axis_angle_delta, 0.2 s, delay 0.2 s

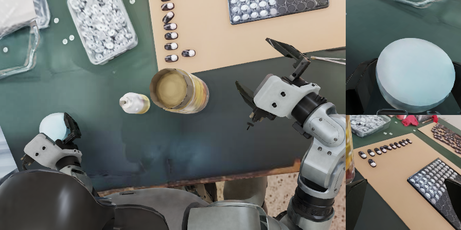R 229 -202 130, 75 58 -32, 66 -70 27, 82. L 188 262 24, 79 44 -43, 49 -87 0, 72. Camera 131 -218 767, 5 26 -96, -14 -95 -27

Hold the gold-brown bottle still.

right position: -0.7 0.7 0.3; rotation: 0.27 -0.54 0.80 3.7
left position: 1.1 -1.5 2.1; rotation: -0.18 -0.13 -0.98 5.5; gripper: 3.1
